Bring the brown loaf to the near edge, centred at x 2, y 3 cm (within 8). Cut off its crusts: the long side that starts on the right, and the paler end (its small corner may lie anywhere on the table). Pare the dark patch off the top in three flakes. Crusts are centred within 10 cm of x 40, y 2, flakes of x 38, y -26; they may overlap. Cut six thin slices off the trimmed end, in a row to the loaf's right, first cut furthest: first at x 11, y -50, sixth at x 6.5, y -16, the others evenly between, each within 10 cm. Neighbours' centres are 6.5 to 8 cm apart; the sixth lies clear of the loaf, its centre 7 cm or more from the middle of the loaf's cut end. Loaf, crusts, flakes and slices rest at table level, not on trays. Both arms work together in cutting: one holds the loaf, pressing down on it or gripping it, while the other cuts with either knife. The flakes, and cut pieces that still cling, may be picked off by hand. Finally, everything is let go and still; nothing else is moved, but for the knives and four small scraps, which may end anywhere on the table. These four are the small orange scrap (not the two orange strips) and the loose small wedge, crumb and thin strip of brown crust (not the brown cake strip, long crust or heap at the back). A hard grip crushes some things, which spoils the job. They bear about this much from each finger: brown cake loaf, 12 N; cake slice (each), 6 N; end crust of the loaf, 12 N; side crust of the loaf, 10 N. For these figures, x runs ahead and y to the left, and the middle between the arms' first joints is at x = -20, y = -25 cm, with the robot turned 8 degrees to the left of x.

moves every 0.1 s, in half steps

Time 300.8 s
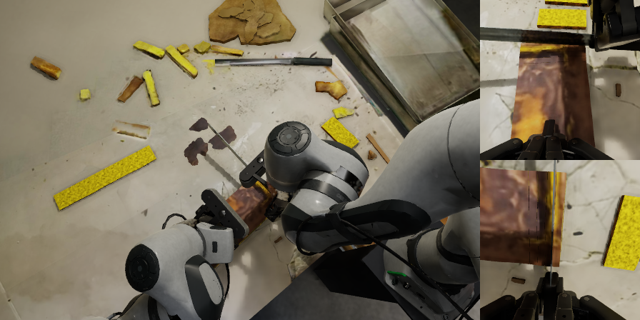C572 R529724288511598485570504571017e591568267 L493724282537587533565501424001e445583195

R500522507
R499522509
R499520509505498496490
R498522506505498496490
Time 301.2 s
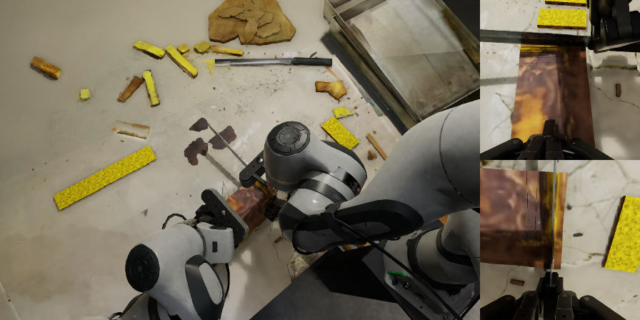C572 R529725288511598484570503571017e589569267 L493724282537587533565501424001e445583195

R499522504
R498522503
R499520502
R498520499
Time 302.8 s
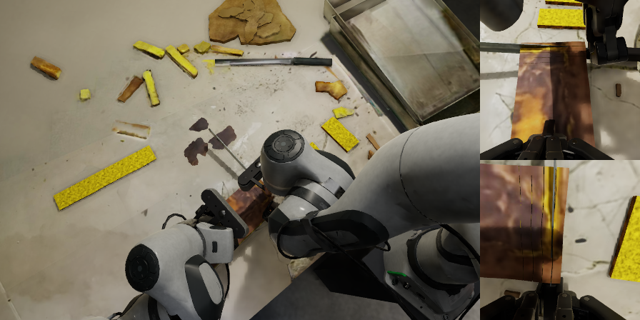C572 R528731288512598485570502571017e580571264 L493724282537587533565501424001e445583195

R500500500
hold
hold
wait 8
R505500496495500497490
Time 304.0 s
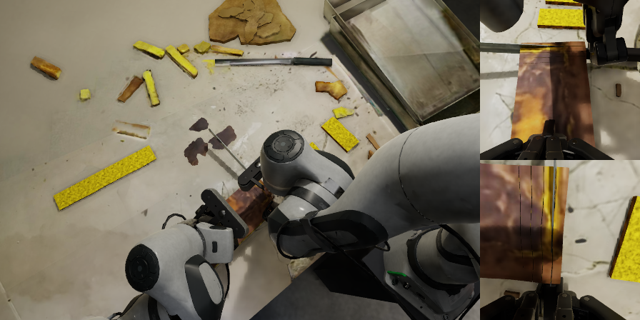C572 R528731288512598485571502571017e580571264 L493724282537587533565501424001e445583195

R508502491493498493490
R511504488489498488490
R514506486487498487490
R514514486489498488490
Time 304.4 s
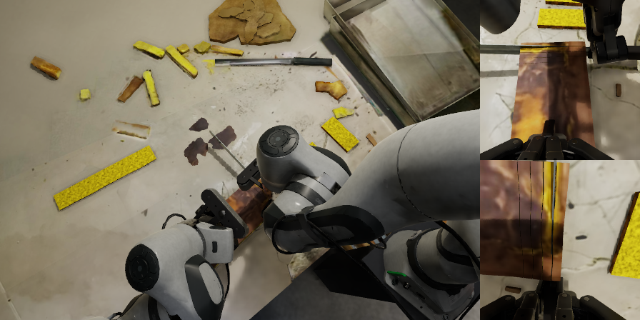C572 R529731287515597482571503571017e580571264 L493724282537587533565501424001e445583195

R514522486491498489490
R513524487492498490490
R512522489494498491490
R511518491496498492490
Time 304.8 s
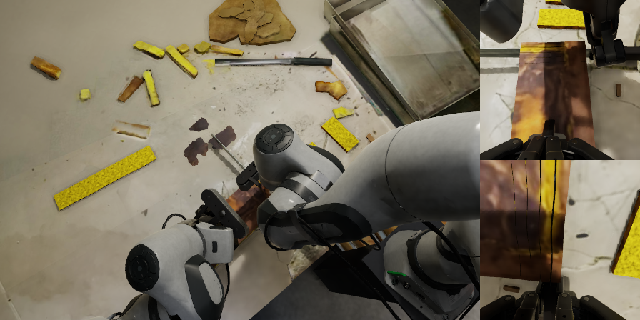C572 R530732286518596479571503571017e577572264 L493724282537587533565501424001e445583195

R510514492487498506490
R510514492479498517490
R511512495471498526490
R512510496470498530490
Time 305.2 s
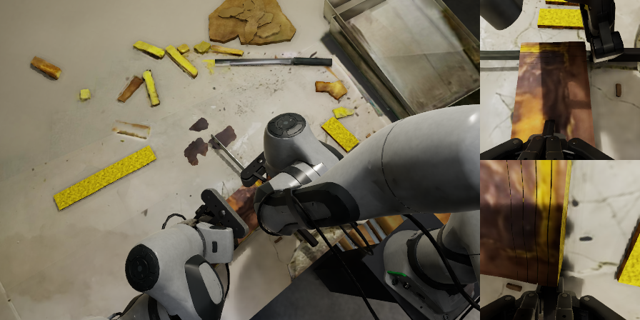C572 R529733286509595469569517570017e576573266 L493724282537587533565501424001e445583195

R514508497469498532490
R516506498469498532490
R516506498478500522490
R514508497488500511490
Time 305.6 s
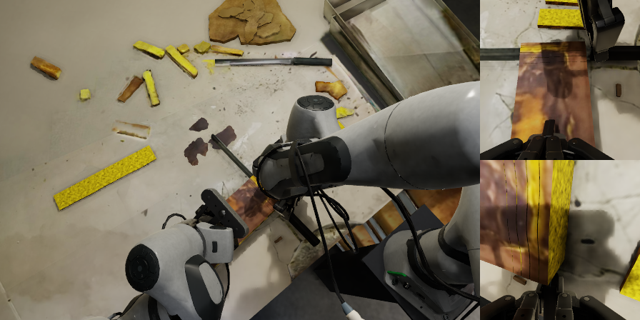C572 R530733286494589455564538567017e576573269 L493724282537587533565501424001e445583195

R512508496
R511510495
R511510495
R511510495
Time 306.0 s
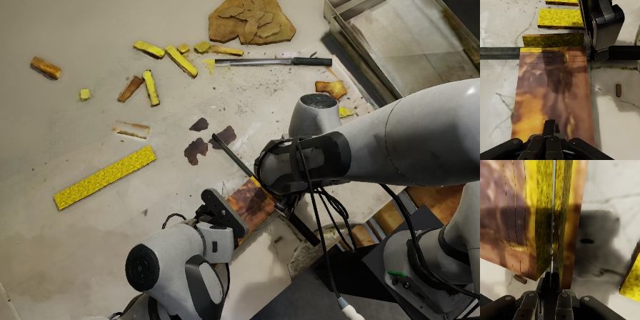C572 R530733286493589455564539566017e576573270 L493724282537587533565501424001e445583195

R511510495
R508508496
R505504496
R502502497
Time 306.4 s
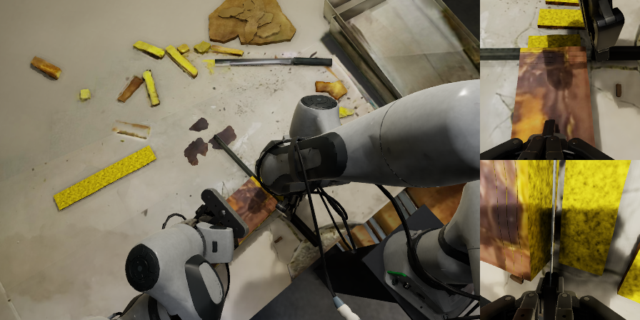C572 R531734286494589454564539566017e575574270 L493724282537587533565501424001e445583195

hold
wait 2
R501496498511500488490 L499482494
R501492498522500478490 L497466493
R503488499533500469490 L488466482497498498500
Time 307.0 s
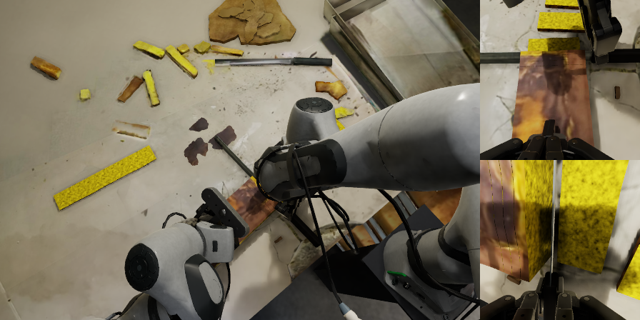C572 R532735286499591458566532568017e574574269 L494722282538586533565501424001e445582193

R498482499539500466490 L474472471493496496500
R494478498540500469490 L461486457492494497500
R492474497538502472490 L459494451491494499500
R479474488526500486490 L462498448491494499500
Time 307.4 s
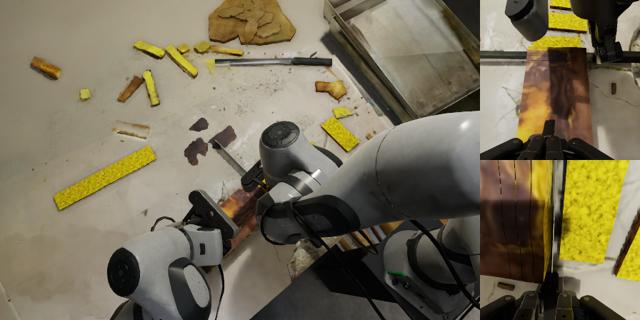C572 R532735285518595475569506572017e574573264 L489720279540586532568496426001e442581186

R462472482515498496490 L464498449491496499500
R463474487508496503490 L476498460493498500500
R457474488505496503490 L477498463493500500500
R456476487505496503490 L480496465494500501500
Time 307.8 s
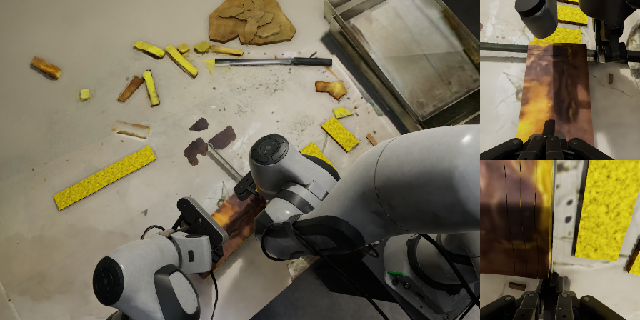C572 R529734282519596479568503573017e574573262 L485720275541586530569492428001e441581181

R454476486505496503490 L481496468496500499500
R462478489 L486496471
R463478490 L487498472
R467480492504498501490 L491498474496502502500
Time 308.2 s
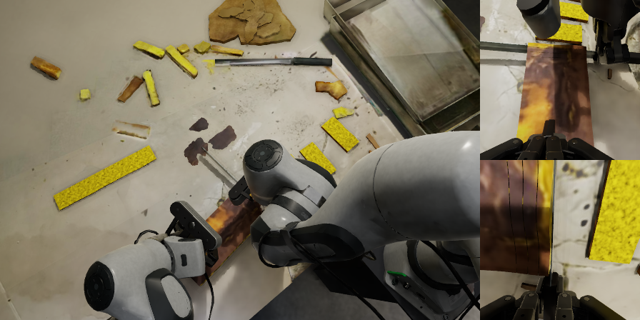C572 R526733280518596479567503574017e574573261 L483720273542586530570490430001e441581179

R465480491 L491498474
R465482491503498499490 L489496473497502501500
R465482491 L486498474497502501500
R464484493504496501490 L487498472497502501500
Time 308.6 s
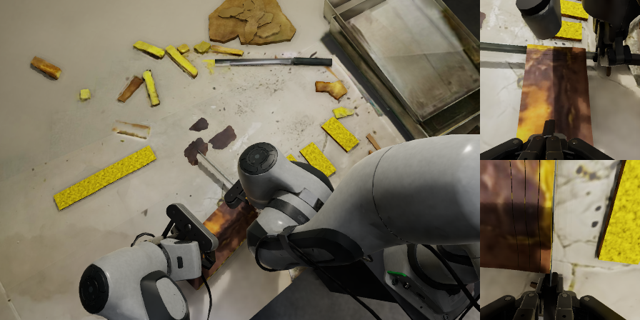C572 R524732278519596479566503575017e574573261 L482720271542586529571489430001e440581177

R469486496 L491498477
R474488499 L498496482
R479490503 L501496484
R482490505 L503496485
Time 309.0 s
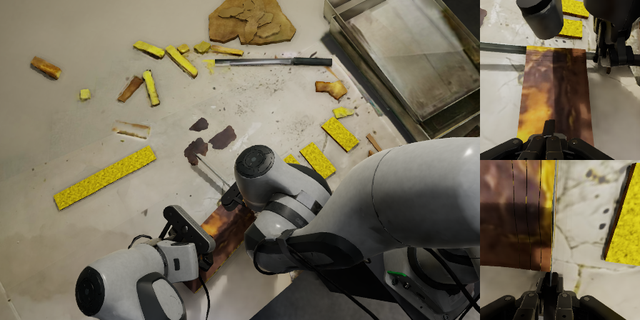C572 R522732277518596480565504576017e574573261 L481720270543586529571488431001e440580176

R484492506 L503496485
R488492507 L500496486
R494496506 L499496487
R498498503 L498498492
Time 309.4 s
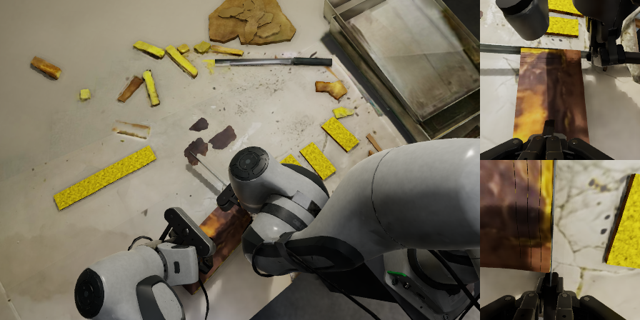C572 R520731277519596481565502576017e574573260 L481720269543586529569489429001e440580174

L501500496
hold
R503500502
R503500502
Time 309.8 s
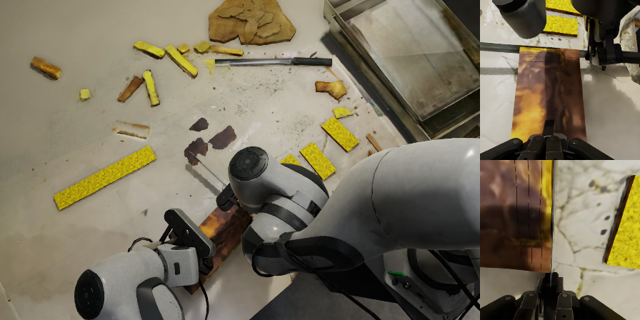C572 R519731277519597482565502576017e574573260 L481720268543586528570489429001e440580174

R503500502
R503500502
R514498512 L502506501499498502500
R523496523502498501490 L503512499
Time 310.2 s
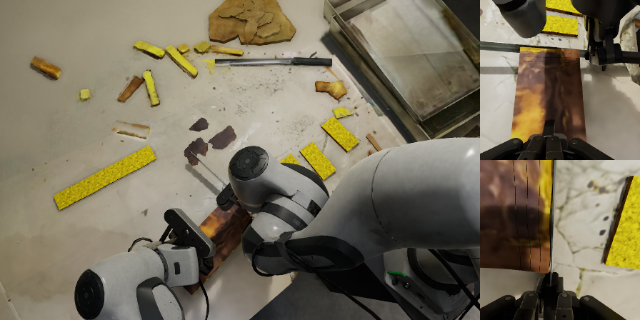C572 R520731278519597482565502576017e574573261 L481720268543586528570488430001e440580174

R520478523504500505490 L503512499
R515460517506500509490 L500512500
R507444507507500512490 L497516501
R503432495504502515490 L496520502
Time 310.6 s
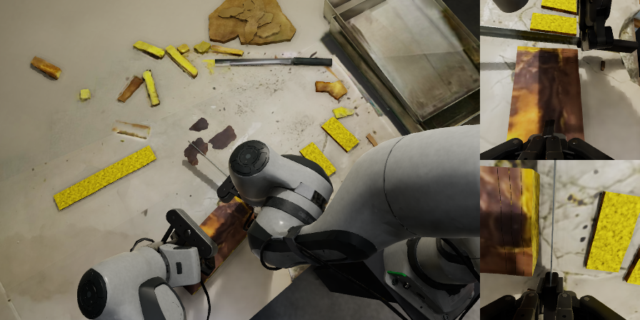C572 R520727284518598488564497577017e578572262 L482721268543586527570488430001e440580175

R496438478500502514490 L496522502
R492448468498502511490 L498522503
R493462464496500507490 L497518505
R497476472 L497514505
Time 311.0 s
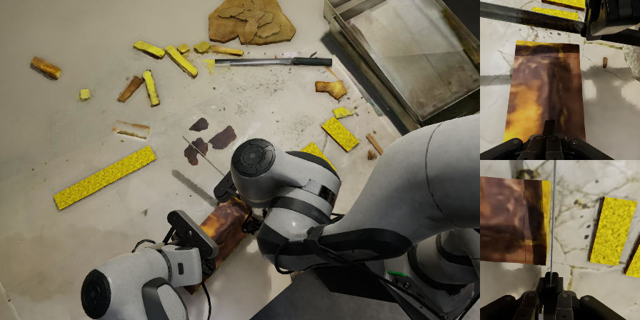C572 R517720282514598489565500576017e586569264 L482723267542587527571488430001e440581177

R501492477 L497510508
R502502482 L497506508
R501508484 L497506508
R499512483 L497504508
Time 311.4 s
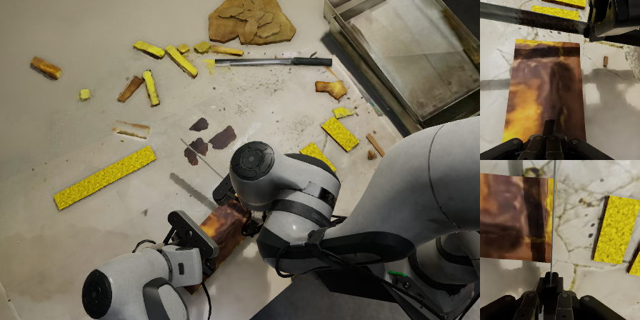C572 R517720281514598488564500577017e586569264 L482724267542587527571488430001e440581178

R499518483 L497504508
R498522482 L497504508
R498522484 L498502506
R497520486 L497502505
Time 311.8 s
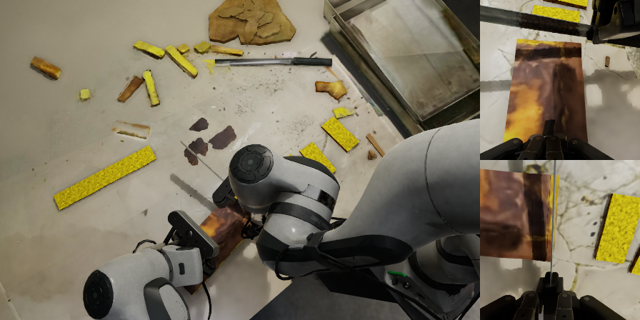C572 R517721280515598489564499577017e585569263 L482724268541587528571488431001e439581178

R495518489 L497500505
R495516489 L497500505
R495514489497502505490 L497500505
R498512492 L497500505
